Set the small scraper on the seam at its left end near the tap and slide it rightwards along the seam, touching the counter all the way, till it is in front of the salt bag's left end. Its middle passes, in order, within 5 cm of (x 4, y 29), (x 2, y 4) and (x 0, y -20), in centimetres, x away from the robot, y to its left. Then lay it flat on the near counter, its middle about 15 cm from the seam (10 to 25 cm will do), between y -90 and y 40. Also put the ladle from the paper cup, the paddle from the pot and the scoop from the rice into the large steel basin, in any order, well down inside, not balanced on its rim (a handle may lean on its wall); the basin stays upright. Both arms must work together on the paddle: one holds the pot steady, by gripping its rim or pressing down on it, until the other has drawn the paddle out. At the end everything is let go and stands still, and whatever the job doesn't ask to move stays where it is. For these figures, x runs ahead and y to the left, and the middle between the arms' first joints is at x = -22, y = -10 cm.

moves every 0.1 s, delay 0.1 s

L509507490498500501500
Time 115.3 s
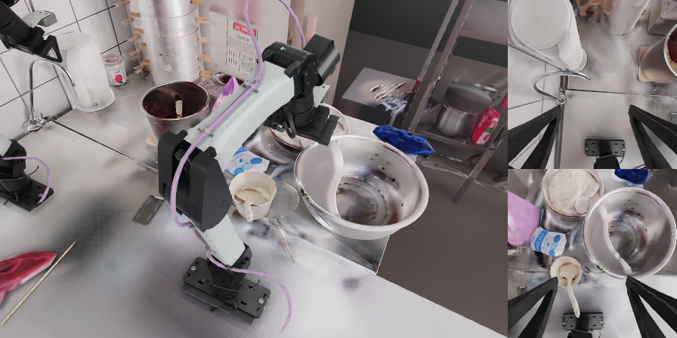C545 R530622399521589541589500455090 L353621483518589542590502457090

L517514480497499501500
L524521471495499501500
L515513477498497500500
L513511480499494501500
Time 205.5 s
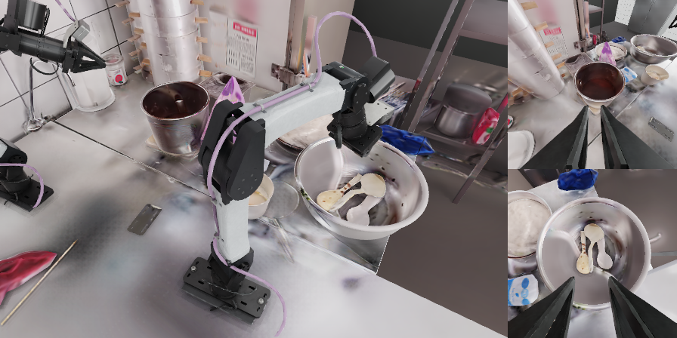C545 R563629401538587532563501423044 L399617468581548533538499407015

R483499492497500503500
R488503495498500502500
R491501498
R493500498
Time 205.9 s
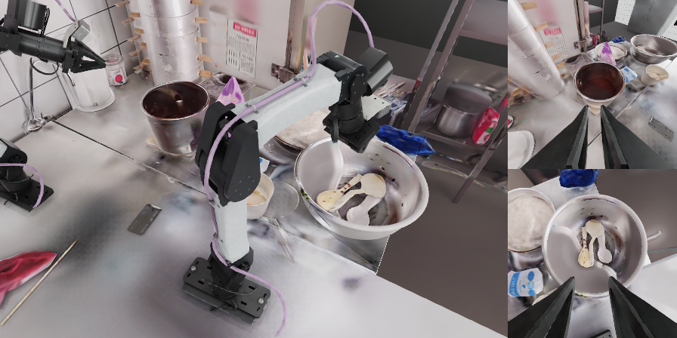C545 R560629399535589530563501422044 L399617468581548533538499407015

R494500499
R496499498
hold
hold
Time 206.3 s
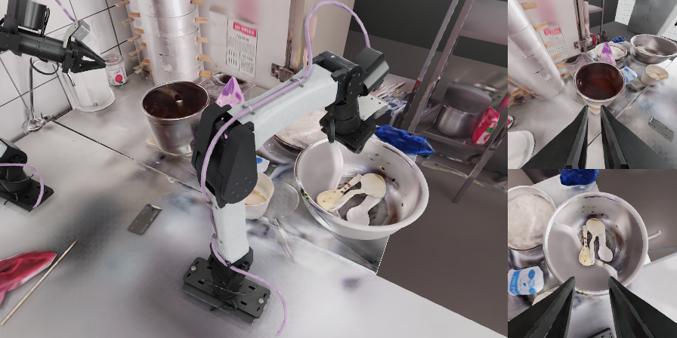C545 R558629398535589530563501422044 L399617468581548533538499407015

hold
hold
hold
hold
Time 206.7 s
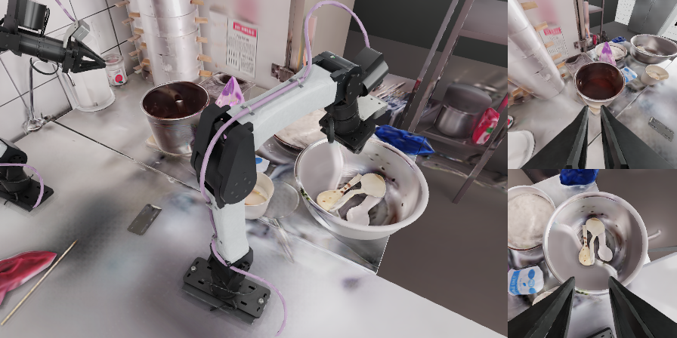C545 R558629398535589529563501422044 L399617468581548533538499407015

hold
hold
hold
hold
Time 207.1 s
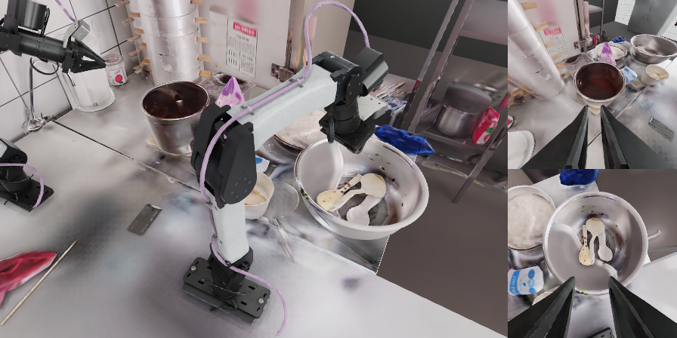C545 R558629398535589529563501422044 L399617468581548533538499407015

hold
hold
hold
hold
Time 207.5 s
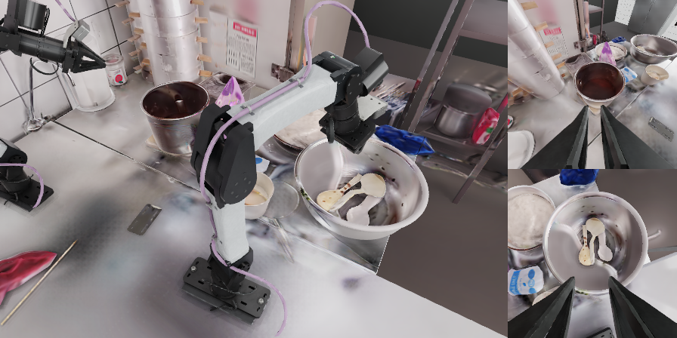C545 R558629398535589529563501422044 L399617468581548533538499407015

done
